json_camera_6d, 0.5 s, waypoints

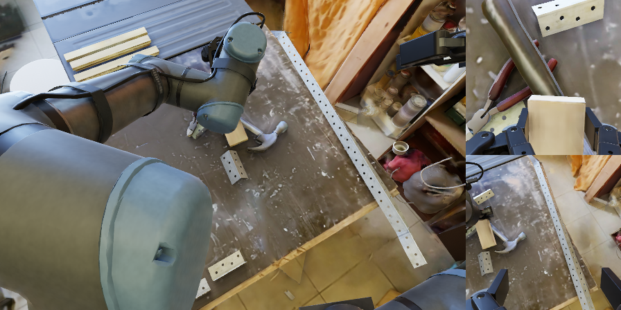R 275 -131 460, -11 -6 99, 99 -7 10, 87. L -26 -135 876, -16 21 96, 91 -34 23, 54. Camera 779, 6 -44 -90
{"right": {"position": [0.275, -0.131, 0.460], "rotation": [-0.063, -0.996, -0.065, 0.992, -0.069, 0.104], "gripper": 0.087}, "left": {"position": [-0.026, -0.135, 0.876], "rotation": [-0.373, -0.918, 0.135, 0.913, -0.338, 0.228], "gripper": 0.054}}

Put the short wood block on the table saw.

{"right": {"position": [0.275, -0.131, 0.460], "rotation": [-0.063, -0.996, -0.065, 0.992, -0.069, 0.104], "gripper": 0.088}, "left": {"position": [-0.022, -0.164, 0.821], "rotation": [-0.383, -0.915, 0.126, 0.909, -0.349, 0.227], "gripper": 0.013}}
